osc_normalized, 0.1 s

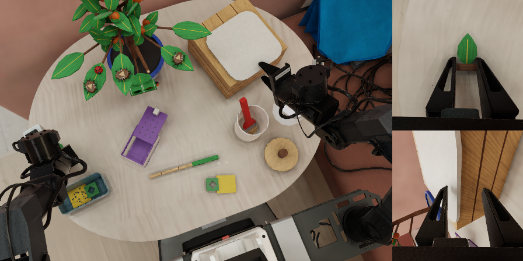R 414 -212 99, 81 23 -54, -52 -15 -84, 36. L 411 329 13, 48 11 -87, 22 -97 0, 25. Camera 165 54 910, 21 -7 -98, -34 -94 0

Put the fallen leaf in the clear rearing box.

[-0.007, 0.000, -0.013, 0.004, 0.002, 0.007, 0.29, 0.000, 0.000, 0.000, 0.000, 0.000, 0.000, 0.61]
